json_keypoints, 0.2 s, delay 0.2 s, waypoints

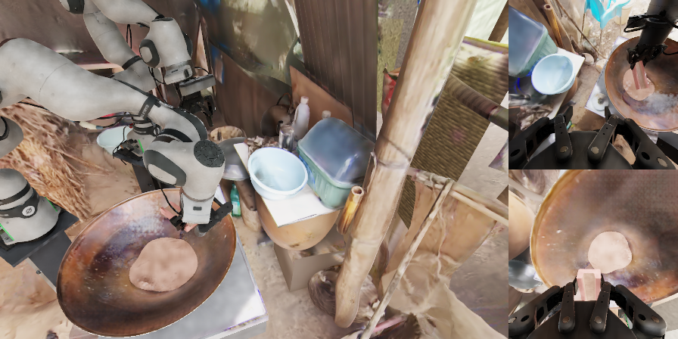R 547 -77 255, -39 6 -92, -17 -99 1, 47. L 437 178 424, 34 -7 -94, -30 -95 -4, 72. Camera 993 -462 907, -37 68 -63, 88 48 0
{"right": {"points": [594.2, -83.5, 365.6, 552.7, -43.6, 255.1, 541.4, -109.7, 255.8]}, "left": {"points": [396.0, 186.3, 536.7, 423.4, 133.9, 422.7, 451.3, 221.1, 426.1]}}

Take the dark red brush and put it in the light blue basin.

{"right": {"points": [624.0, -43.0, 402.8, 585.4, -6.8, 294.2, 572.7, -30.4, 294.2]}, "left": {"points": [442.2, 124.3, 509.7, 457.1, 69.4, 394.5, 493.8, 153.6, 395.7]}}
